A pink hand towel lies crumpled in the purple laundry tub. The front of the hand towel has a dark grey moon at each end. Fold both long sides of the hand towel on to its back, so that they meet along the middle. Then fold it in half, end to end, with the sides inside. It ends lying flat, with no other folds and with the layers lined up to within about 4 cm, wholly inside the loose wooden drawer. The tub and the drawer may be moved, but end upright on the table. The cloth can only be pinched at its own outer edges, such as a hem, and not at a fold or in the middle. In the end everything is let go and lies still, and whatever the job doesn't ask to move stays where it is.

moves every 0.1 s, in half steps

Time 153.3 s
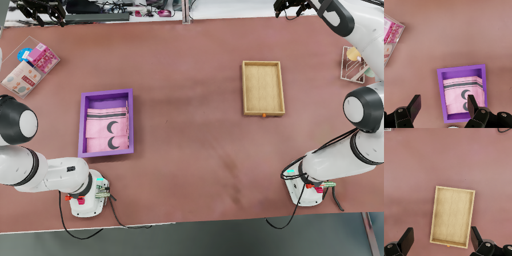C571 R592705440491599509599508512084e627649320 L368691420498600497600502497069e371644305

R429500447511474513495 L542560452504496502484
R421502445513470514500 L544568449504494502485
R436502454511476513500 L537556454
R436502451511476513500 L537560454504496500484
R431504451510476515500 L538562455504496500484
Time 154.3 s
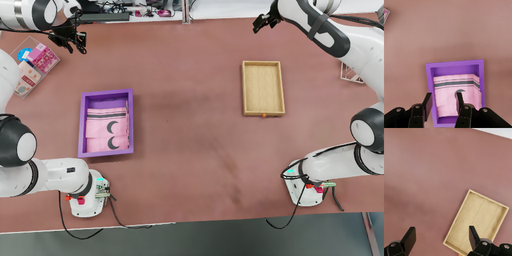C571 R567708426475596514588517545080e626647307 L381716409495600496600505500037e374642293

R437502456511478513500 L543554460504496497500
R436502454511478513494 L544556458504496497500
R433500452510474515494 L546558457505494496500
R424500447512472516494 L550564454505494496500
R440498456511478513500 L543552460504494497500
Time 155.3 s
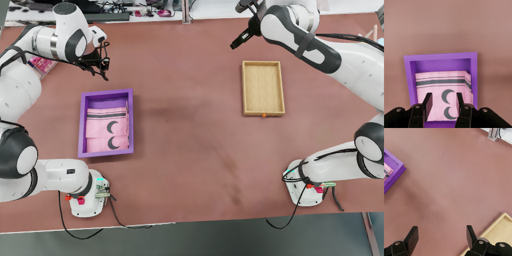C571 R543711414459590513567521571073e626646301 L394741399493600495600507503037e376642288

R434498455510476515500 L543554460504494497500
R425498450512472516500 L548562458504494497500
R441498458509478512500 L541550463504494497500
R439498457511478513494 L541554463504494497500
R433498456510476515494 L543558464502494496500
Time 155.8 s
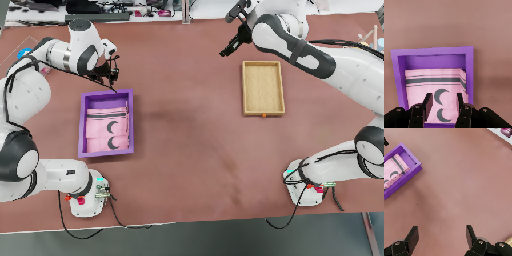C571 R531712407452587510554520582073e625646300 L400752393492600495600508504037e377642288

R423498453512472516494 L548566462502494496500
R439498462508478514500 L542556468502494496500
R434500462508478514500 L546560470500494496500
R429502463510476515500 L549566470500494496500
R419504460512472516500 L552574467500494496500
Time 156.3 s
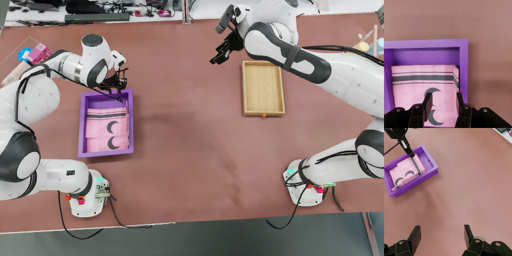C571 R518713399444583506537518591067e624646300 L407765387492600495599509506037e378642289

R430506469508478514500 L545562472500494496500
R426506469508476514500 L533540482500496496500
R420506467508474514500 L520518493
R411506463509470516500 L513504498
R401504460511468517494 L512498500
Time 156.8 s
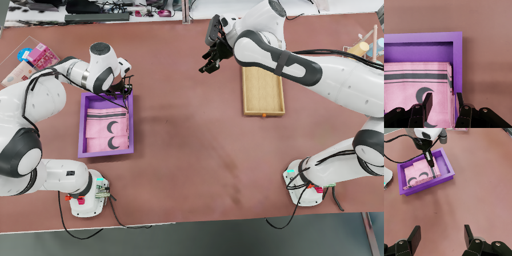C571 R507715392439579501521515597067e622646301 L411771384492600495599508506037e378643292

R397502459511468517494 L512498500
R396498461511468517494 L510498499
R393498462510468519500 L511498497
R392498464510468519500 L506498497
R399498468508470518500 L505498496
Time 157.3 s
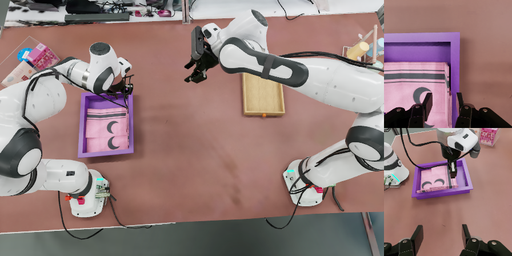C571 R489718382433574492497508600061e617648307 L412771384494600495599507508037e379643292

R418494478506478515500
R427492483506480515495
R435490485506484515495
R440490485504484514500 L496498498
R444490485503488511500 L496498500
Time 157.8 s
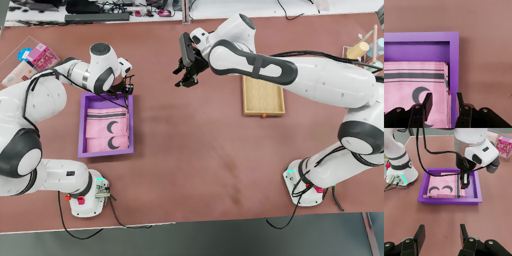C571 R480719378431571486484504599055e613649311 L413772384494600495599507508037e379643292

R449490488503490511500 L497498501
R455488491501492510500 L497496501
R458488493501492510500 L498496499
R460488494501492510500
R460488494501492510500
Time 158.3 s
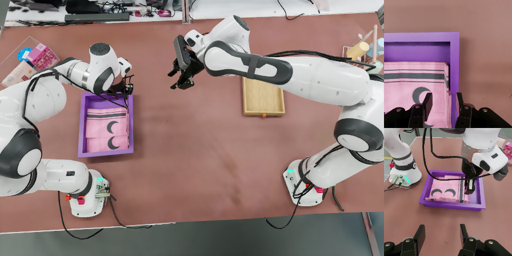C571 R475720376430570484478501598055e611650313 L412771384494600495599507508037e378643292

R463490493501494510500
R466488495500496509500
R471488498498498508500
R475486500498498508500
R479486500499500506500
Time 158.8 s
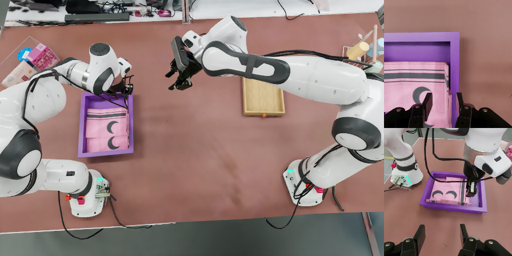C571 R473720375430569483476500597055e610651314 L412771384494600495599507508037e378643292

R479486500499500506500
R480488498499500506500
R482490499499500506500
R488494500
R494498503
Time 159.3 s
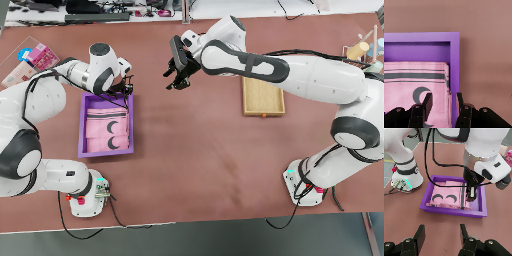C571 R471718375428567482476500597055e609651315 L412771384494600495599507508037e378643292

hold
hold
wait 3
L498530499
L498560499
L498578499
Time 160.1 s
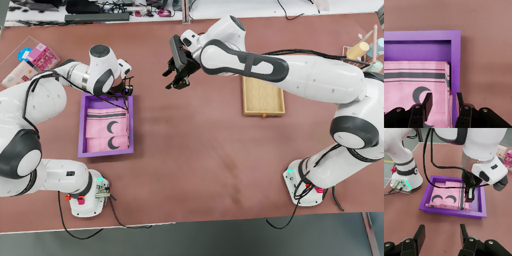C571 R470718375428567482476500597055e609651315 L412774383494600495599506508037e379643293

L501596503
L502600505
L501594510
L499578513
L499566515
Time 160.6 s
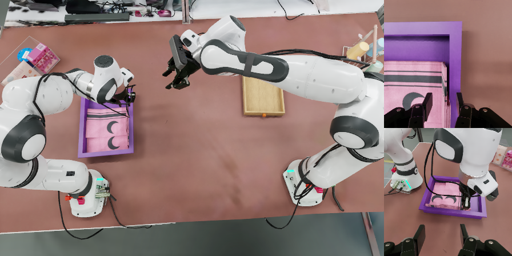C571 R470718375428567482476500597055e609651315 L412788381495600494599505509037e379644302

L497556514
L496548516
L497540514
L497536514
L495534513
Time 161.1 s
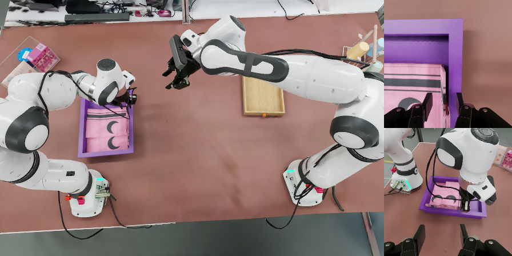C571 R470718375428567482476500597055e609651315 L412793381495600494599506509037e379646308

L495534513
L496536511
L496538511
L499532511
L499526511
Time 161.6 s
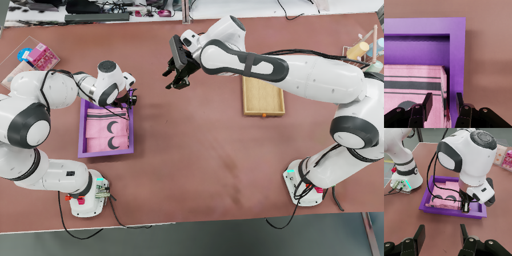C571 R470718375428567482476500597055e609651315 L411797381495600494599506509037e379646311

L500520512501502503464
L500516512503502504464
L499516513503502504464
L499516513504502502481
L502516513502502501489
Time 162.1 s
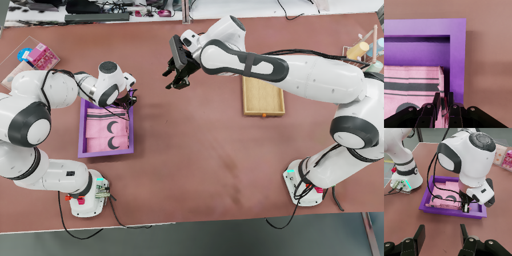C571 R470718375428567482476500597055e609651315 L411797382494600495599507509012e379647311

L502514508500502500489
L500512504497500501489
L499512502
L500512500
L499512497
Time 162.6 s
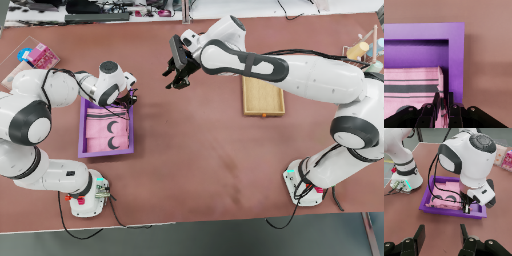C571 R471718375428567482476500597055e609651315 L411798383494600496599507508012e379647312

L499512497
L499510497
L499510497
L499510497
L499510497
L499510497
L499510497
L499510497
L499510497
L499462497501496498490
L499416497505490496490
L500368496507484495490
L499328493510482494490
L498352487509488496490
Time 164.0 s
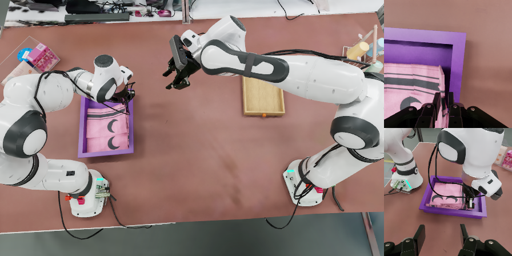C571 R471718375428567482476500597055e609651315 L411785385495600498598505517012e379644302

L499348481510488494490
L502350476511488492490
L504344472512480495490
L504334472515474497490
L505328471520464502490
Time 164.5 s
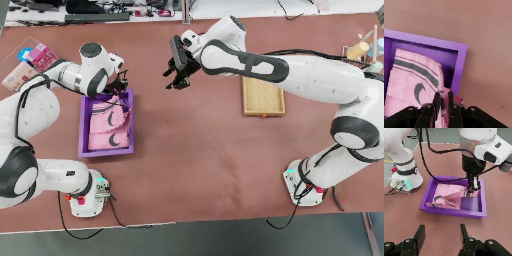C571 R471718375428567482476500597055e609651315 L409759386494600506595504530012e378643279

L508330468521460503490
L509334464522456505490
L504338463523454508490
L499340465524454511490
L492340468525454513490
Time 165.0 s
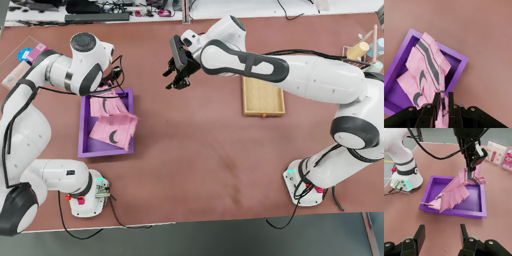C571 R471718375428567482476500597055e609651315 L411734382488598516584502554012e379647260

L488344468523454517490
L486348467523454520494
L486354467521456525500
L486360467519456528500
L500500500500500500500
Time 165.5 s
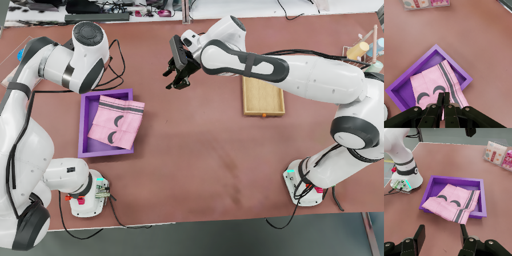C571 R471718375428567482476500597055e609651315 L409706379469592525564501577001e385651251

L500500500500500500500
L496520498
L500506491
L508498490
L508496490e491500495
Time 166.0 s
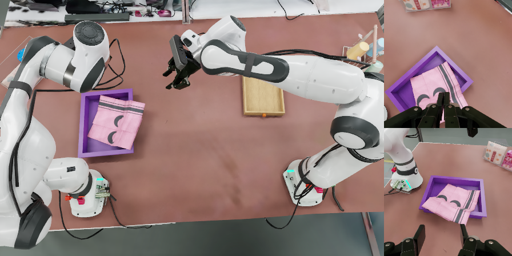C571 R471718375428567482476500597055e609651315 L407708380469592524564502577001e385651251

L508496490e491500495
L508496490
L510498490
L509498491
L507498492
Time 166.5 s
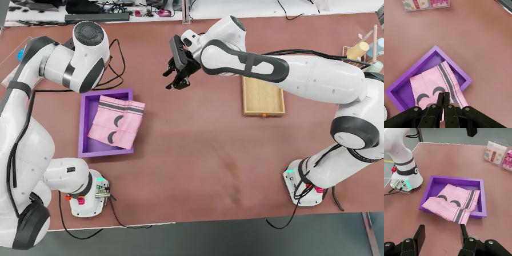C571 R471718375428567482476500597055e609651315 L408708380469592524564501576001e385651251

L504500493
L500500496
L498500495
L498500495
L500500496
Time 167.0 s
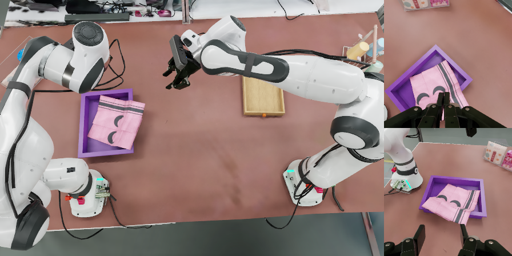C571 R471718375428567482476500597055e610651315 L408707379470592524564501576001e384651251

hold
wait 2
R528496504
R557490508
R580486512
R599482511 L516522495495504509514
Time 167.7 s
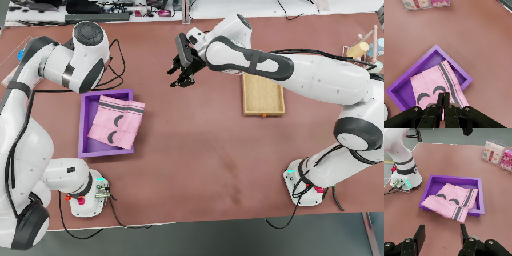C571 R477717378427566483477500597055e612650313 L408708379470592524564502576001e384651251

R605480508 L533544493490510518507
R603482504 L544560495487514523506
R602484501 L547572501485516528504
R599484502 L543578510483516532507
R595484502 L536574517484516533507
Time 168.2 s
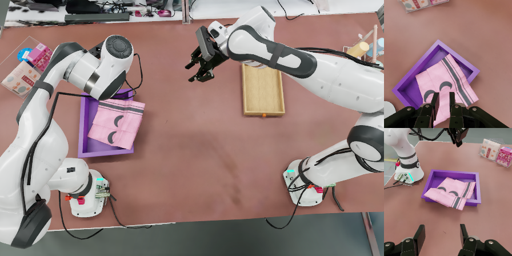C571 R493714381427567483477500597055e619647305 L417717374462590520569513571015e386650254

R597484503 L539572521484516533507
R598484504 L542568523484516533507
R594484504 L544562524484516530507
R597484503 L548562524484516530508
R597482503 L553564524482518529507
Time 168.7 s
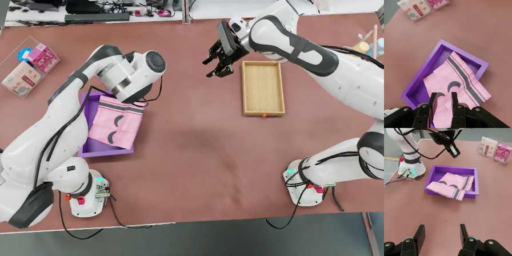C571 R512711384427567483477500597055e626646298 L424732372445582516571535561026e389646271

R592484503 L555564525483518527507
R594484504 L560568524481518526507
R596484505 L564572524480518523507
R594486504 L568574526479516518507
R597488505 L572582523477514517508
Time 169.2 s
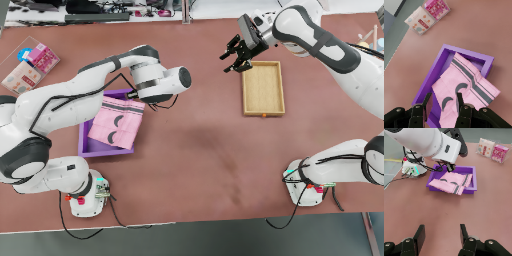C571 R528707387426565483478500597055e630646292 L432741372430570517567555550036e388646301

R602490506501496494500 L573590522476514519507
R602492506502496492500 L570588518478516520507
R574500502502496492500 L568594517479518525508
R548504496500496491500 L564592517480520528508
R525510491501496489500 L554572518486516522507
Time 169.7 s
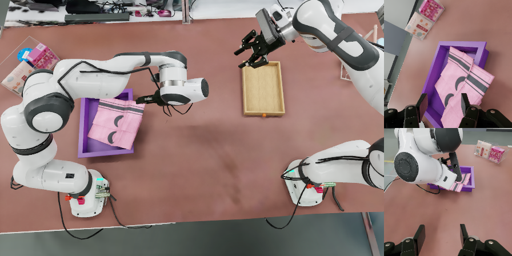C571 R540704389424563483478499598055e633646289 L440756371421560514560572535051e396660330

R516514491501494489500 L548578517486516522500
R516514491501496489500 L541582520486516522500
R515512493501496489500 L536582522486518522500
R513508493500496491500 L530594521484520525500
R507504495 L522598519484520525500
